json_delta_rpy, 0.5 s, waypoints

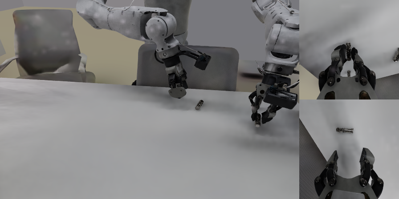R 382 82 55, 16 40 -90, 93 -37 0, 72. L 502 318 43, 31 -14 -94, -40 -91 0, 14. Camera 992 -5 417, -83 -5 -55, -8 100 2

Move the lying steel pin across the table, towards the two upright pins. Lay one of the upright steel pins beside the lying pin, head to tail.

{"right": {"position": {"x": -7.0, "y": -65.4, "z": 16.4}, "rotation": {"roll": 4.5, "pitch": -1.9, "yaw": 2.8}, "grip": 0.60}, "left": {"position": {"x": 1.2, "y": 1.0, "z": 2.4}, "rotation": {"roll": 0.0, "pitch": -0.3, "yaw": 0.2}, "grip": 0.07}}
